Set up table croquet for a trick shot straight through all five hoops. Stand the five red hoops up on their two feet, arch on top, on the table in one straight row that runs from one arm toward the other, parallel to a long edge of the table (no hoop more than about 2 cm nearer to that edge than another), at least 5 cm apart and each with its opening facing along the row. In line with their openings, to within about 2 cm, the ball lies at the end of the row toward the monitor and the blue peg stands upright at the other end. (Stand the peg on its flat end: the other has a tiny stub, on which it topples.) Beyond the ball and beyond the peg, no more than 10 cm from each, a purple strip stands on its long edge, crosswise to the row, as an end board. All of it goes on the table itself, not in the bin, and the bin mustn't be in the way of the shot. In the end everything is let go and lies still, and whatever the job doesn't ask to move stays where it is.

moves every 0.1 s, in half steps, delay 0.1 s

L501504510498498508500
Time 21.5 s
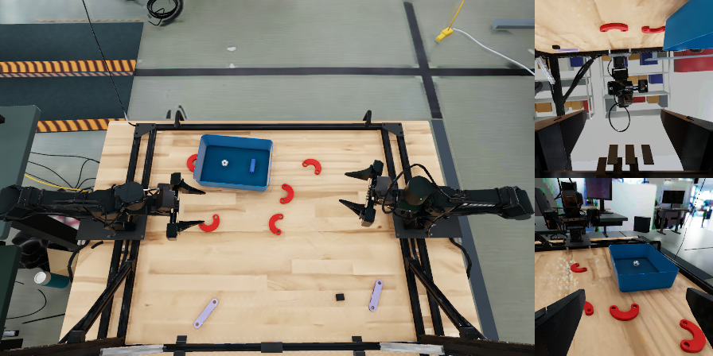C567 R554717335405513528527497596080 L455723322597522504497493600080

L505510519496496514500
L508516533493492524500
L508522540489490529500
L508524547489488533500
L510524548488488535500
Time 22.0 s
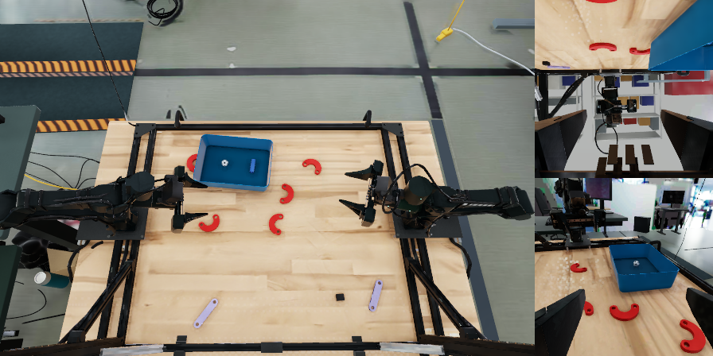C567 R554717335405513528527497596080 L457728331590542510490499599080

L511522551488488535488
L509526550490488536488
L507526549490488536483
L509524550488488535490
L509524550488488535485
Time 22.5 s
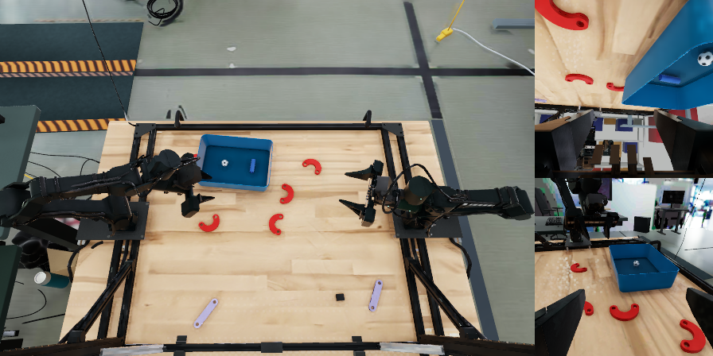C567 R554717335405513528527497596080 L458734343571569513478504597060

L509524550488488535490
L507526549489488538486
L506524551489486538491
L507524549488486535495
L507524549488488535500
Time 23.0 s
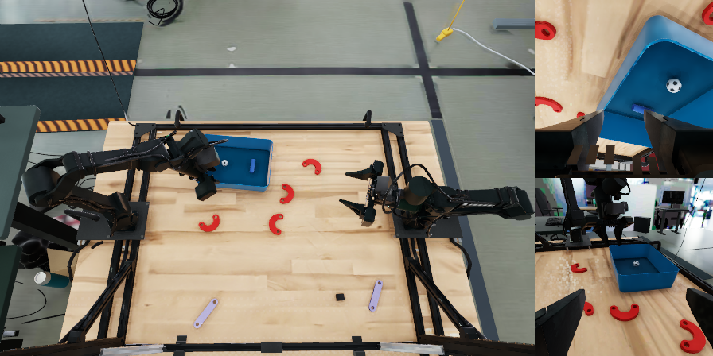C567 R554717335405513528527497596080 L460739354548587512467505594042

L507524549488488535500
L506522548490486536500
L506522551490486536500
L507520546489488533500
L504514531492492521500
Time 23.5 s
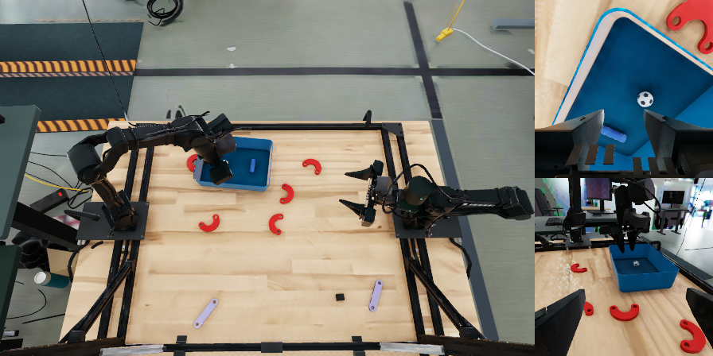C567 R554717335405513528527497596080 L462745368515599505455502589042

L502514523495494516500
L502514523495494516500
L504512521495494516500
L501510517497494512500
L503510511498496508500
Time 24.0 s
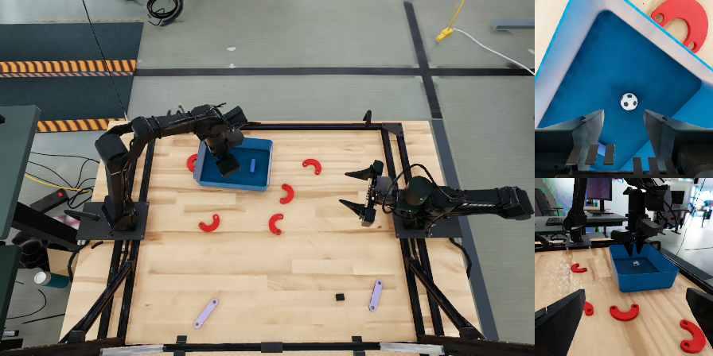C567 R554717335405513528527497596080 L462748373502600501451500587042

L501510506
L501510503
L501512503499500502500
L501512503
L501510503
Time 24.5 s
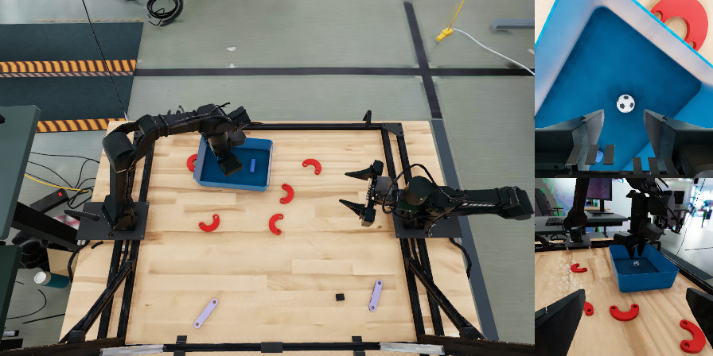C567 R554717335405513528527497596080 L462751373499600500450500586042

L501508503
L500506500
hold
hold
hold
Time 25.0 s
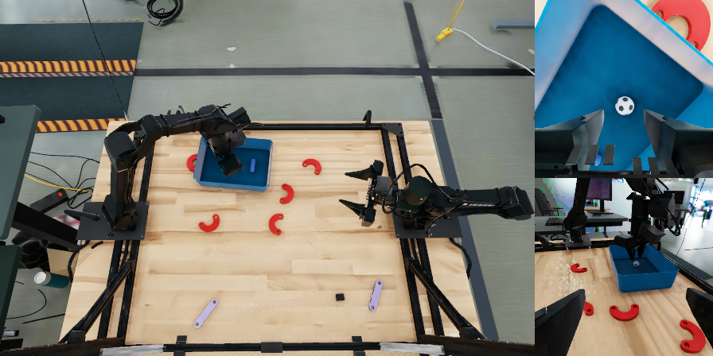C567 R554717335405513528527497596080 L462752374500600500450500586042

hold
L501508503
L501514503
L501520503
L502520501
L500520500
L500518500
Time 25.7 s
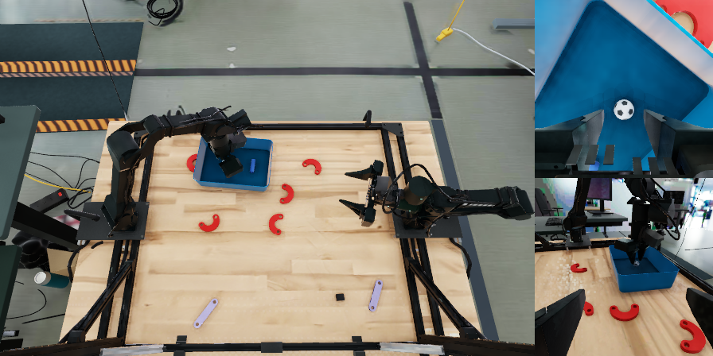C567 R554717335405513528527497596080 L463756374500600500449500586042

L501514498
L501512498
L500508500
L498504499
L500502500499498502460
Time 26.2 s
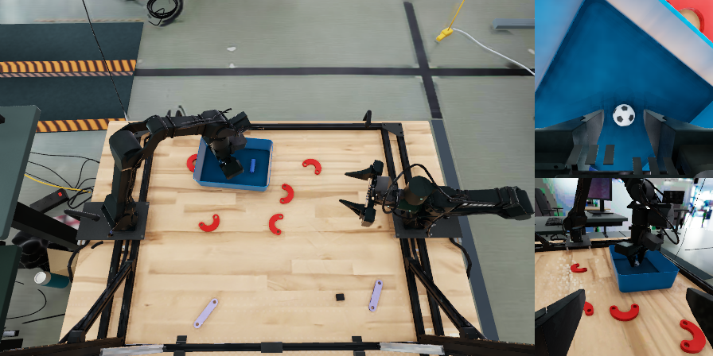C567 R554717335405513528527497596080 L463758374500600500450500586042

L500502500499498502460
L500500500500500500472
L500500500500500500480
L500502500500500500480
L501500498500500500480
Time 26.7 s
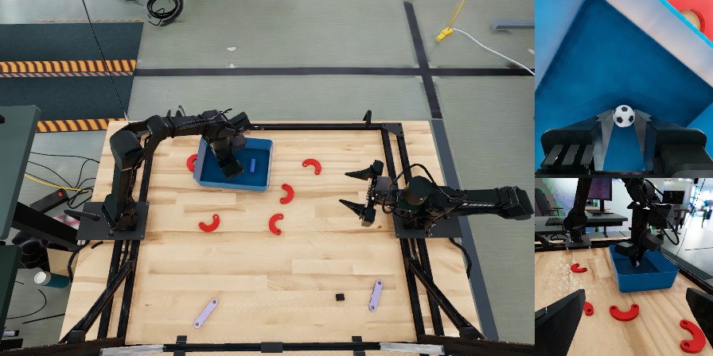C567 R554717335405513528527497596080 L463758374499600500449500586021

L498496499
L498488499
L501480498
L501474498
L500470500
L500468500
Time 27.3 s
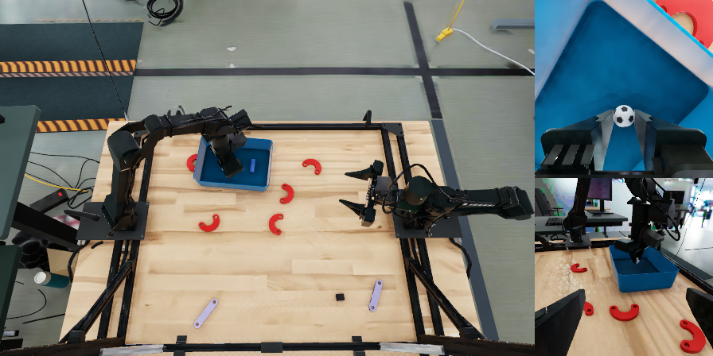C567 R554717335405513528527497596080 L463754374499600500449500586021

L500480500
L500492500
hold
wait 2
L499490497
L499480497
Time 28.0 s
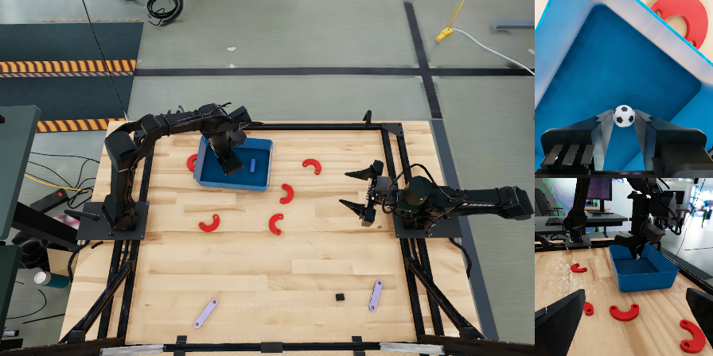C567 R554717335405513528527497596080 L462751374499600500449500586021

L499472483498500503490
L496472465496500507490
L494470445495500509490
L492470436494500510490
L493478454496500507490
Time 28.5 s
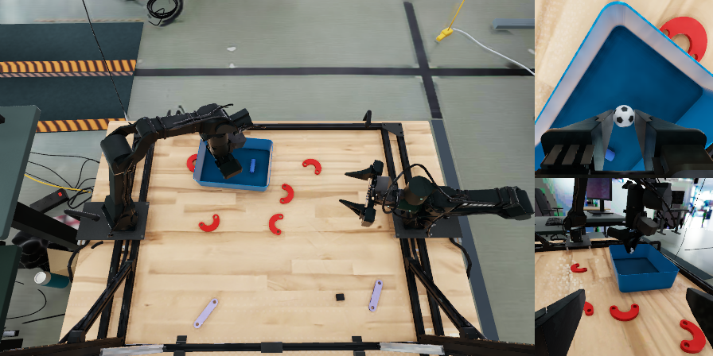C567 R554717335405513528527497596080 L462743365494600497450499586021

L493482451495500509490
L491482438494500510490
L496484446495500509490
L493490446495500509490
L493494439494500510490
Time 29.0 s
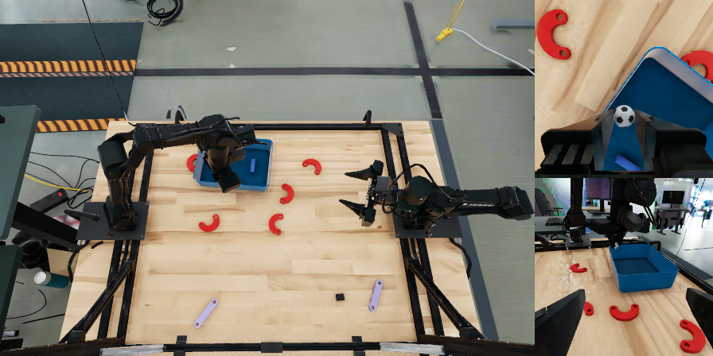C567 R554717335405513528527497596080 L460739352486599493450499587021

L493496446493500507490
L493498446495498509490
L491500435494498510490
L494502445495500509490
L493506446494500510490
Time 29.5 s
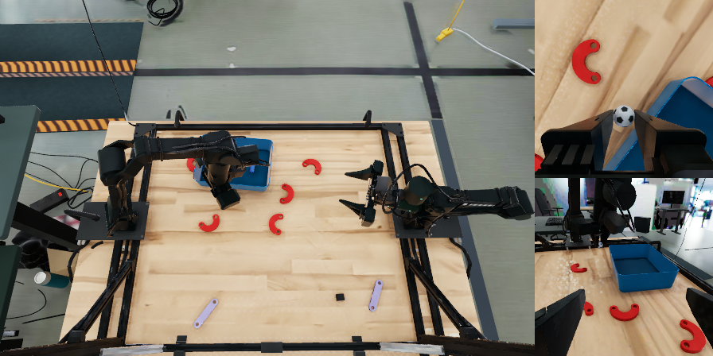C567 R554717335405513528527497596080 L458739337478597488449499586021

L491510438493500512490
L493510446495500509490
L493512446495500509490
L491518438494500510490
L493516446495500509490
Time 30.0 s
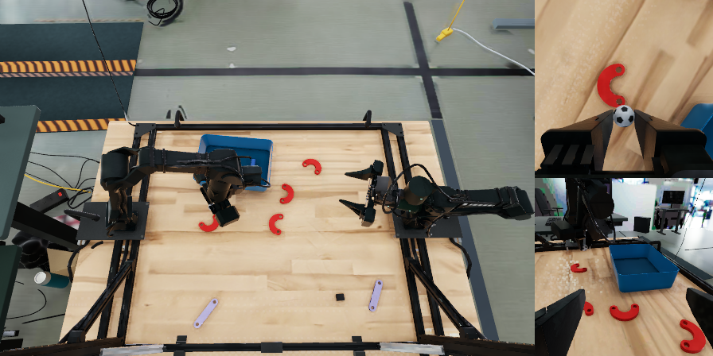C567 R554717335405513528527497596080 L456741323470594484450499587021

L494520449495498509490
L494528445494498510490
L494524452495500509490
L493528454495500509490
L494532452495500509490
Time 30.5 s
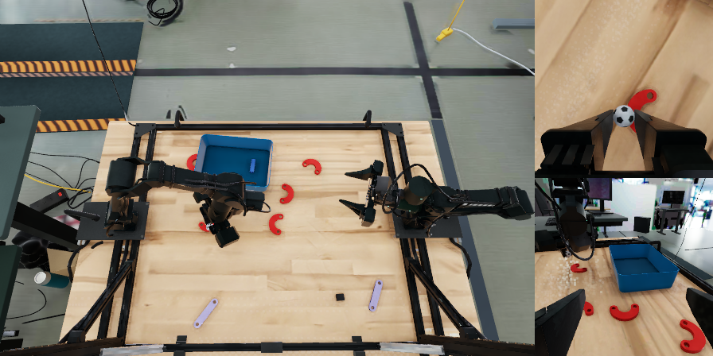C567 R554717335405513528527497596080 L455747311464591480450499587021

L494530456495500509490
L498526468495500504490
L499526476
L496526479498500503490
L497518486
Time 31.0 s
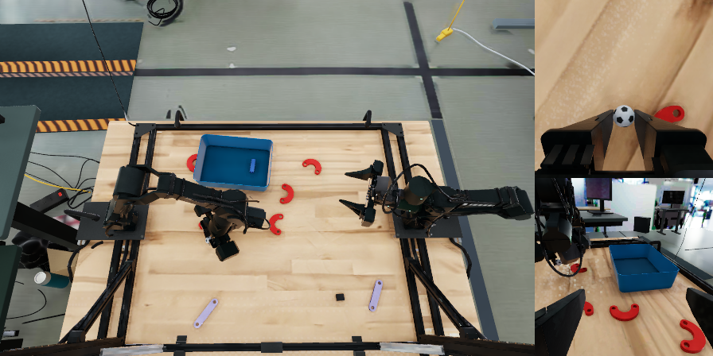C567 R554717335405513528527497596080 L454754304460589478450500587021

L500516493
L501516498
L500514500
L498512499
L501508498
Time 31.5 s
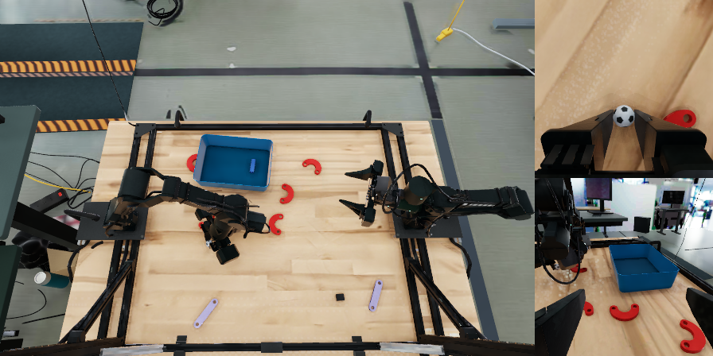C567 R554717335405513528527497596080 L454758302459589477450499587021

L500508500
L500510500
L501510498
L501506498
hold
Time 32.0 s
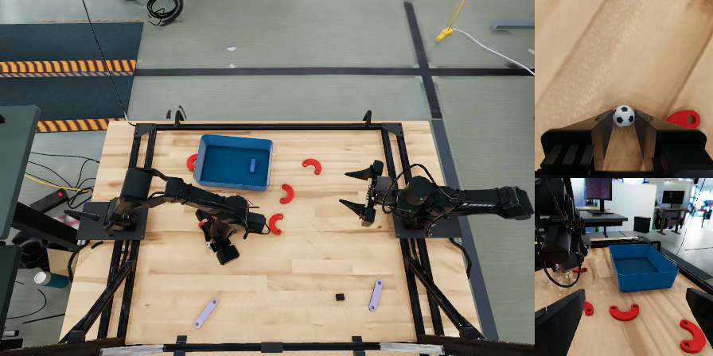C567 R554717335405513528527497596080 L454760302459589477450499587021

hold
hold
L500500500500500500522
L500500500500500500522
L498502499499500502518
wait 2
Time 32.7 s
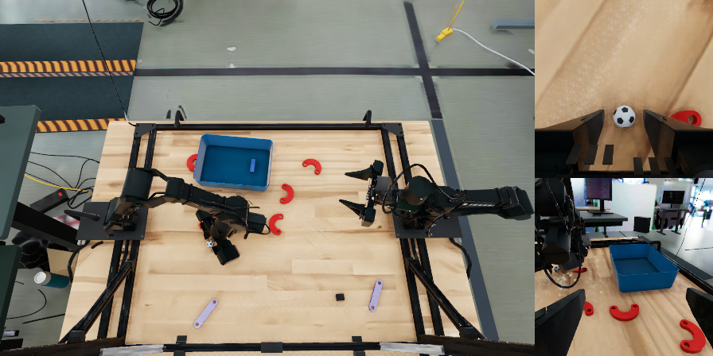C567 R554717335405513528527497596080 L454760302459588477450499587041

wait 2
L502488501
L505476503
L513462506501494498500
L518454509501488498500
L527462510500476500500
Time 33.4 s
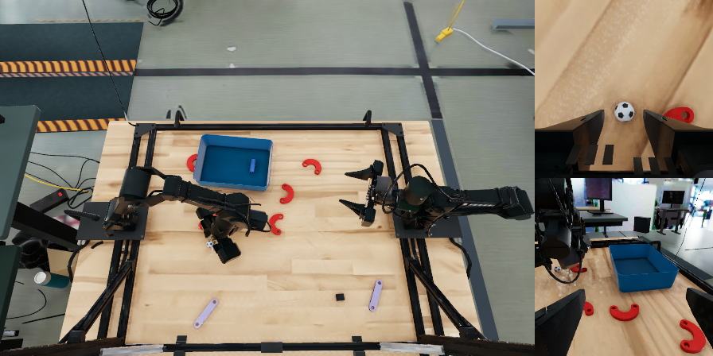C567 R554717335405513528527497596080 L456754303460588476447499585041

L534476509500464500500
L537488509500458500500
L536494510500458500500
L534498509500458500500
L534498509500458500500
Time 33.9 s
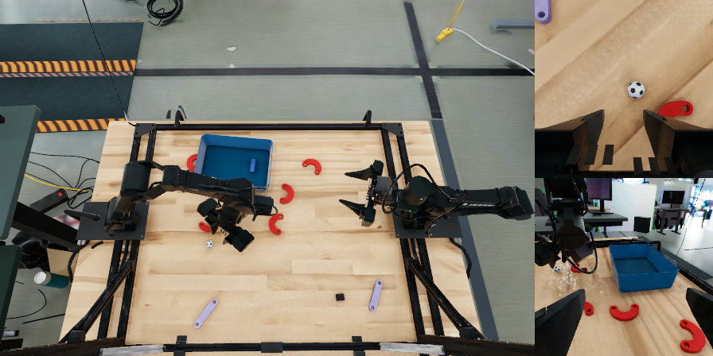C567 R554717335405513528527497596080 L464750306470589464422499562041

L534500509500458500506
L534500509500458500506
L534500509500458500510
L534498507500458500507
L532498508500458500510
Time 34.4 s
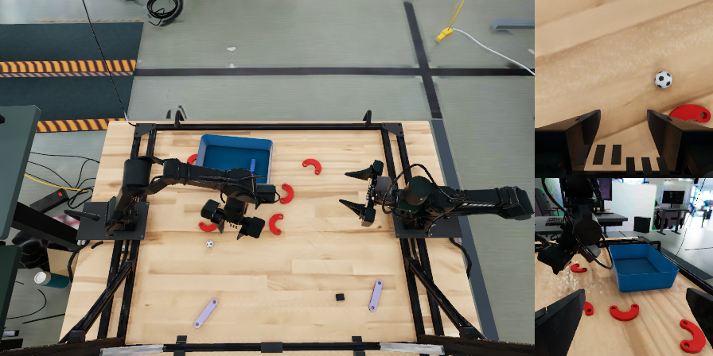C567 R554717335405513528527497596080 L472751308485589457405498530053

L533498511500458500506
L533500511500458500509
L534500509500458500507
L534498509500458500510
L534496509501458498507
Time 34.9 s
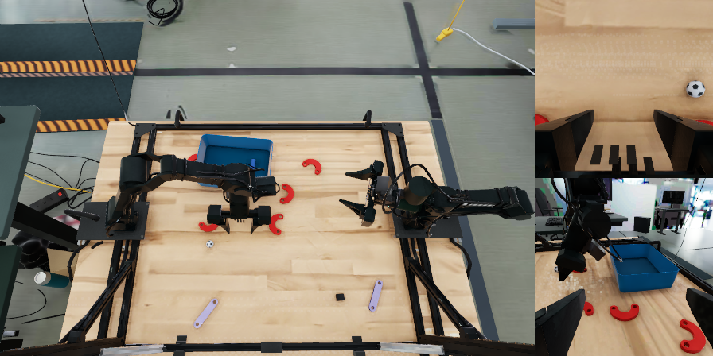C567 R554717335405513528527497596080 L481751310501589455400498493067

L534498509501458498509
L533500511500458500506
L533500511500458500507
L533500511500458500505
L533500511500458500500
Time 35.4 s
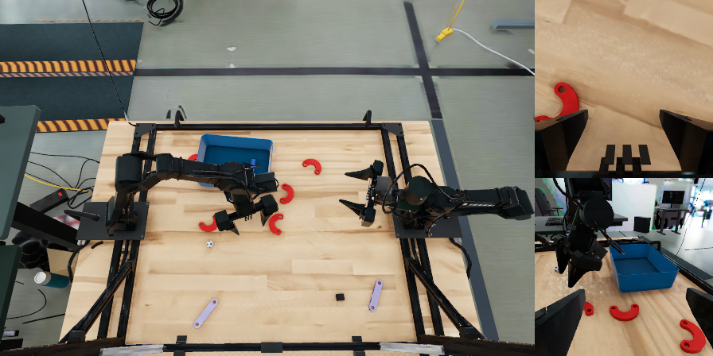C567 R554717335405513528527497596080 L488751312516590459408498461078

L533498511500460500500
L533498511500460500500
L533498511500458500500
L533498511500458500500
L532500513500458500500
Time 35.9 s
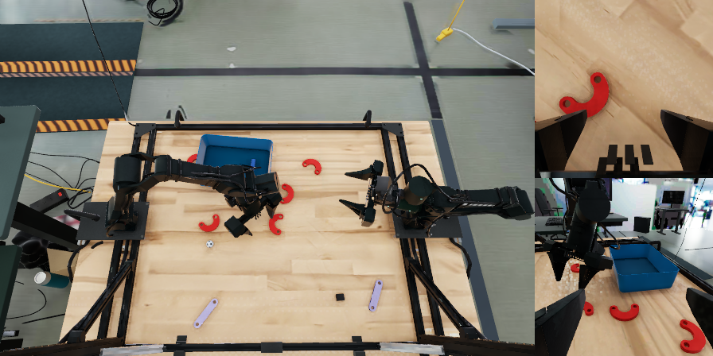C567 R554717335405513528527497596080 L497751315530590469430499428079

L535498512501458498500
L535498512500458500500
L533500511500458500500
L531500510500458500500
L519502507500474500500
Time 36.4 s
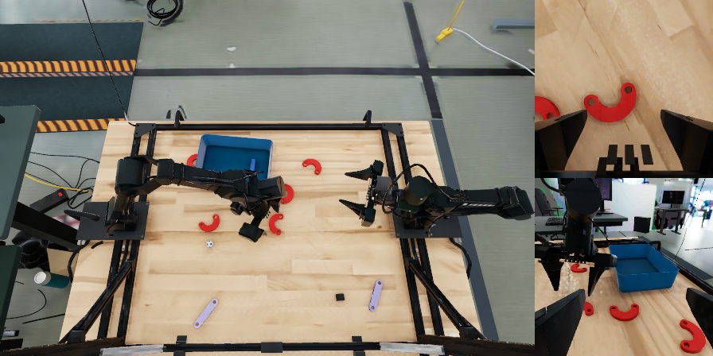C567 R554717335405513528527497596080 L505751318539590481457500410079

L517500506501478498500
L517502506500478500500
L518504509500476500500
L513502506500484500500
L508506502500492500500
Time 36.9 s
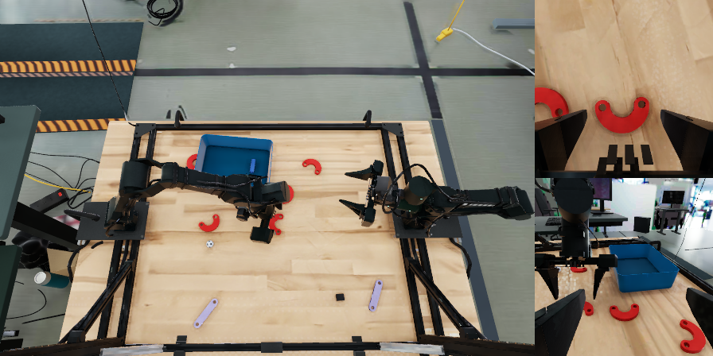C567 R554717335405513528527497596080 L509751319542590490477500403079

L503510502
L503510502500496500500
L503510502
L503510499498496499500
L502510501
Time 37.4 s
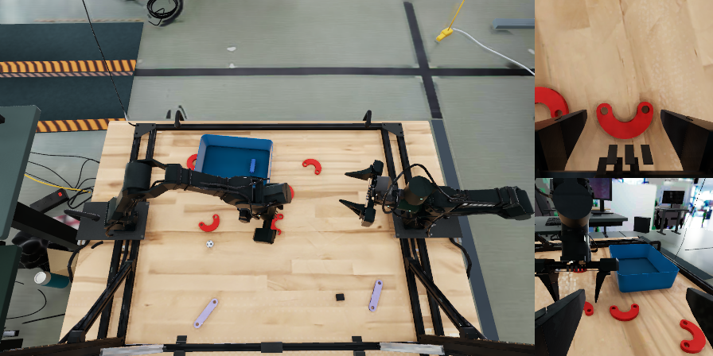C567 R554717335405513528527497596080 L510754320542590492481500402079

L502504501
hold
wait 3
L500508500
L499516502
L498520499
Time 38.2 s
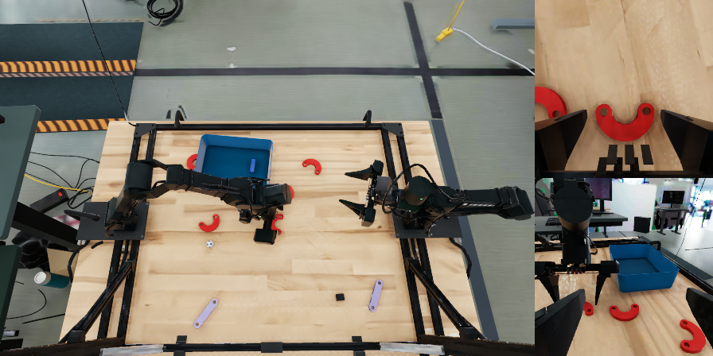C567 R554717335405513528527497596080 L510756320543590492481500402079

L498520499
L501516498
L500518500
L500514500
L499512502
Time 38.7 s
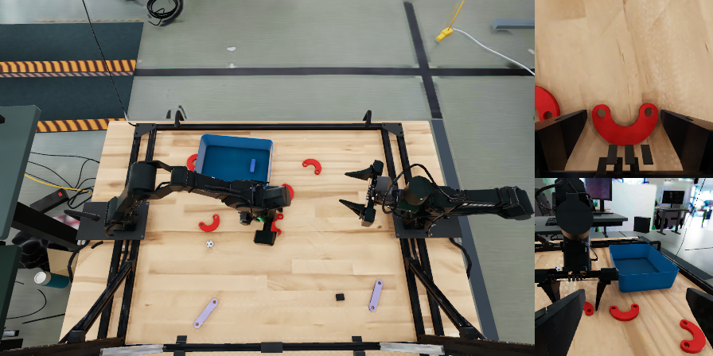C567 R554717335405513528527497596080 L510760320543590492481500402079

L499506502
L497506501
L497504501502498501460
L497504501502498501460
L498504499501500503460
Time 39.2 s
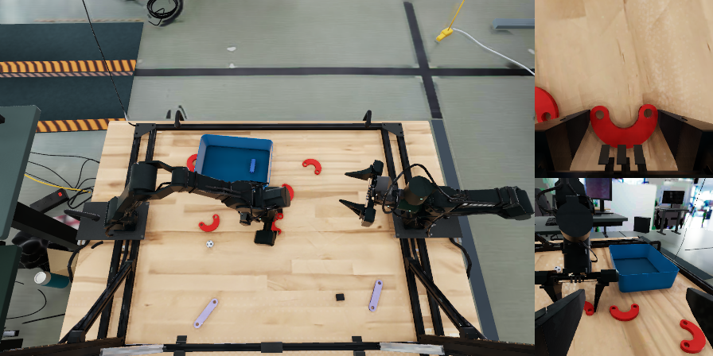C567 R554717335405513528527497596080 L511760320543590493482501402071

L498504499499500502460
L497504501500500500460
L497500501
L497492501
L498484499
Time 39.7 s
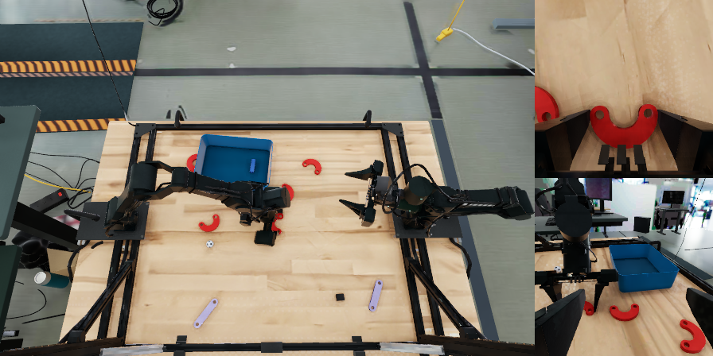C567 R554717335405513528527497596080 L510760320543590493482500402071

L500474500
L502468501
L500466500
L500478500
L500492500
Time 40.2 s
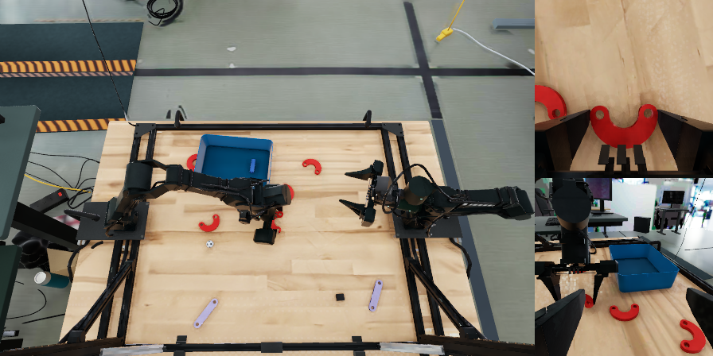C567 R554717335405513528527497596080 L510753320543590493482500402071

hold
hold
R494506501484502499500 L500488500502502501490
R489512503469504500500 L497480498504504500490
R486514503461506499500 L493480496515514498490
R485514502461506499500 L490490494524524499490
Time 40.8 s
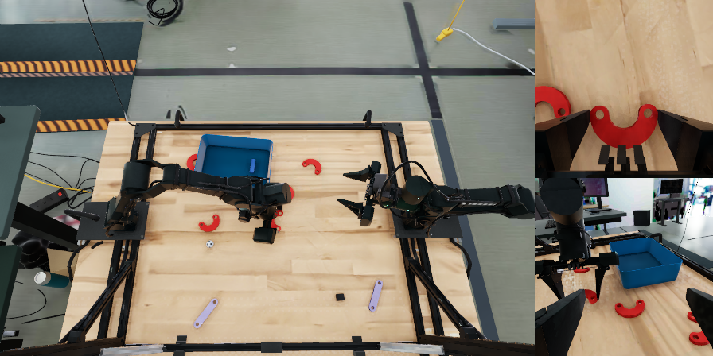C567 R552718336405517528530509595080 L510751320543590494480503402071

R483514504461506499500 L488498493529528499490
R483514504461506499500 L487496494530528497490
R483514504462508500500 L486500492530528497490
R483516501463508499500 L488500493528528496490
R482514503462510497500 L488502493527528498490
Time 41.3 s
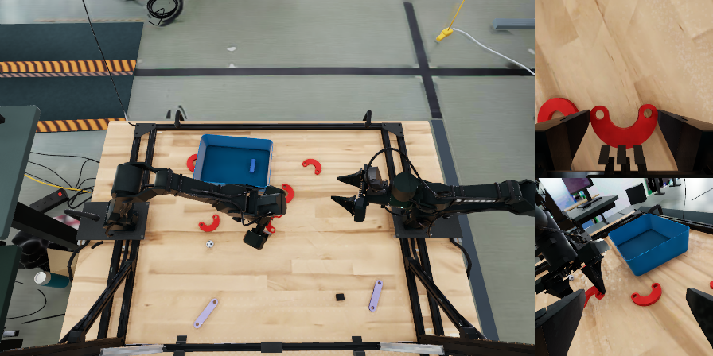C567 R548722337407527526536542583080 L507750318544589506455528415071

R483516504462510497500 L488502493530528497490
R482516503461510499500 L489500495530528497490
R482514503463512499500 L488500493530528497490
R481514505463514499500 L488500493528528496490
R481514505463514499500 L488502493530528497490
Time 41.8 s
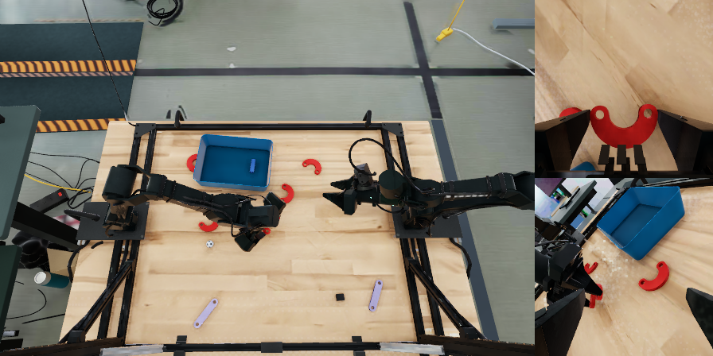C567 R544728337411540525546565561080 L504750316549586516437548439071

R482514506463514499500 L488500493530528497490
R482514503463514499500 L488498493530528497490
R482516503464514497500 L488500493528528496490
R482514503464516497500 L488500493529526499490
R481514505464516497500 L488502493529526499490
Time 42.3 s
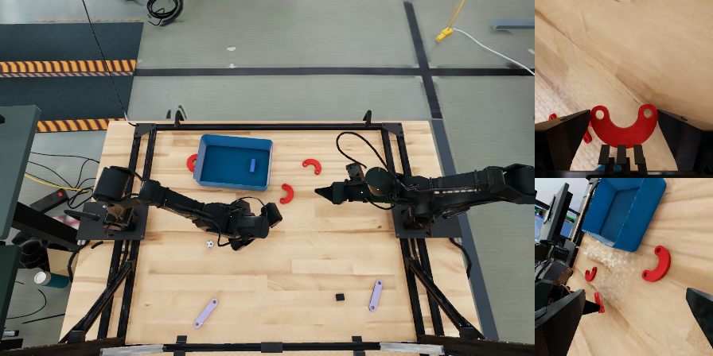C567 R539731338416549523554578531080 L501751314556580524427561469071

R481514505463518499500 L488500493530528497490
R480514506466518498500 L488502493530530497490
R481514505466518498500 L488500493530528497490
R481516505466520498500 L488500493528528496490
R481516505464520497500 L488500493528528496490
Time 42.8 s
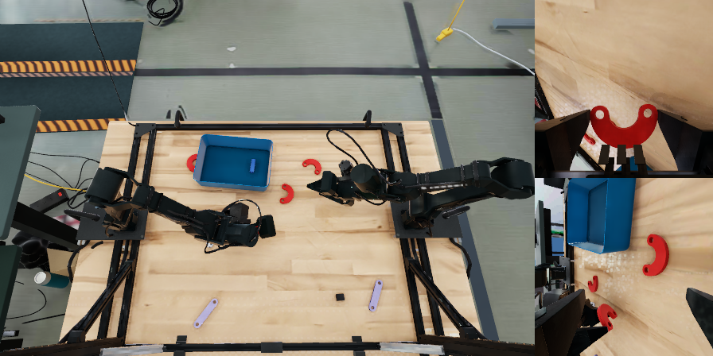C567 R535735340420557521558582497080 L498751312564572528425565504071

R481514505465520495500 L489500491530528497490
R482514506467520496500 L488500493530526497490
R481514505467522496500 L488500493529528499490
R481514505467522496500 L488500493527528498490
R481514505467524496500 L489500491530528497490
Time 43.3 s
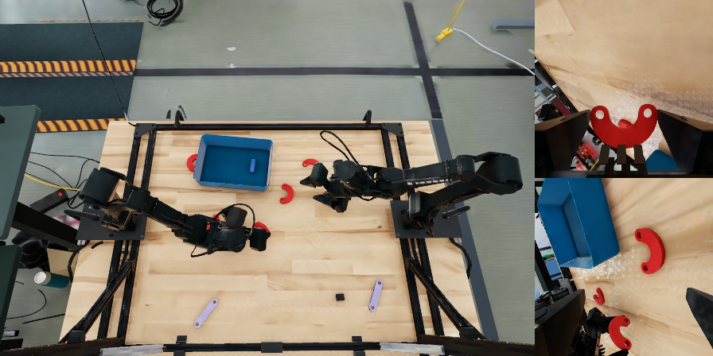C567 R530738341426565518556574463080 L495751311572564527431561539071

R482514503469522497500 L487502490530528497490
R482514506469524497500 L487500490530528497490
R482516506470524496500 L488500493528528496490
R481514505470524496500 L488500493528528496490
R481514505470524496500 L489500491530528497490
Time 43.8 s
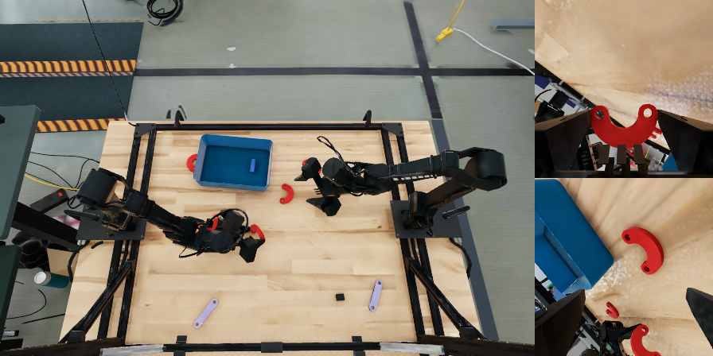C567 R526741342432571516549561437080 L493751309579556524444551566071

R481514507470526496500 L487500490529528499490
R484514507470528496500 L487500490530528497490
R483514504470528496500 L487500490528528496490
R483512504473528495500 L489500491528528496490
R484514507473526495500 L489502491529528499490
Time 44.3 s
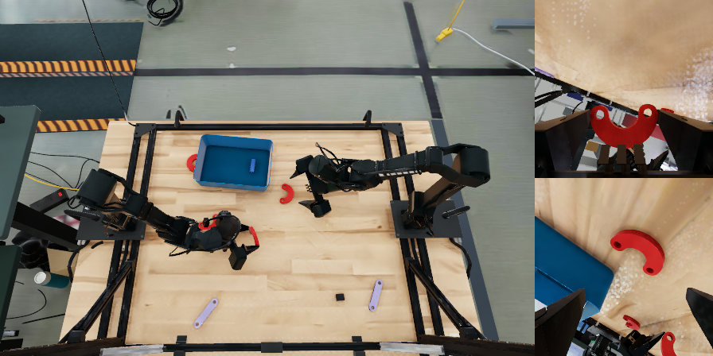C567 R521745344439578513531538413080 L490751306586549515467531589071

R484514507471528494500 L486504492529528499490
R484514507473528495500 L486506492530528497490
R485514505475528494500 L487506490528528496490
R490510501484516495500 L494504491517518499490
R494508501486514496500 L496506495513514498490
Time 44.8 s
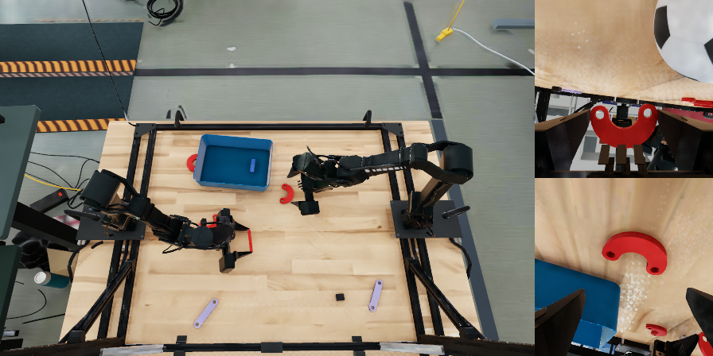C567 R518748345445583510510518402080 L487752304589545506489509599071

R493508503488514497500 L495512497513512498490
R491508504486516496500 L493514496517514499490
R493506503488514497500 L494512494512512500490
R494506501489512498500 L495512497506506501490
R494508501492510498500 L498510499
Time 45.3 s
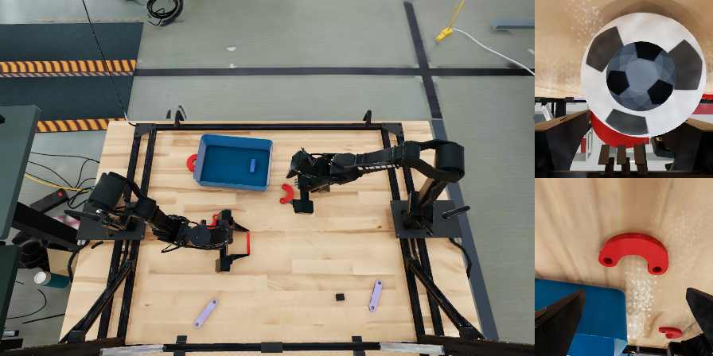C567 R516750346448585508500509400080 L486754303589545502498500600071

R496508502492510498500 L499510502
R496508502492510498500 L500510500
R496508502492510498500 L498510499
R494506501492510498500 L500512500
R497508501494506499500 L500508500
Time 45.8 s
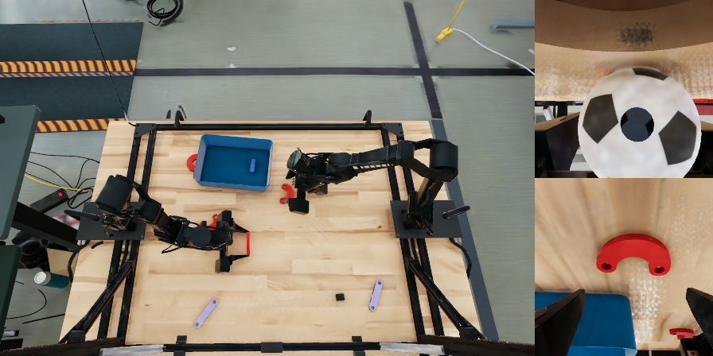C567 R515752346451587507491503400080 L486757303589545502498499600071

R497508501 L500506500
R500510500498502499500 L501504498
R500512500 L500504500
R500510500498504499500 L500506500
R498510499 L500506500
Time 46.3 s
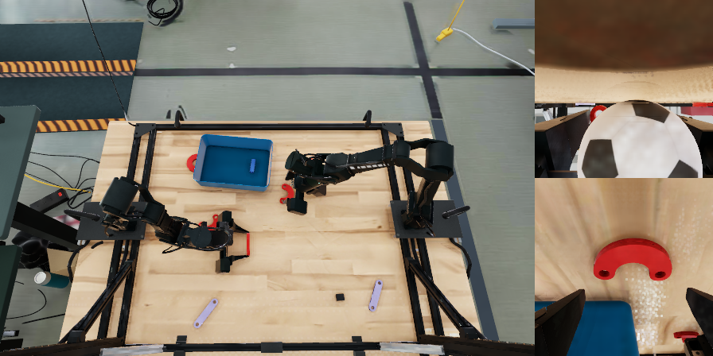C567 R515754346451587506489501401080 L486758303589545502498499600071

R500506500
hold
hold
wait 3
R498506499
R498510503
